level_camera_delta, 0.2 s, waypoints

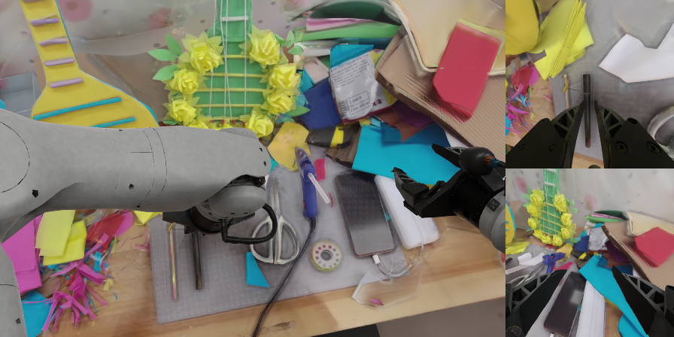R 261 659 299, -37 59 72, 89 1 45, 82. L -99 798 224, -29 96 -5, 95 29 12, 20. Camera 824, 0 92 40, 100 0 0

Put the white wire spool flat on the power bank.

L456442468506517487499
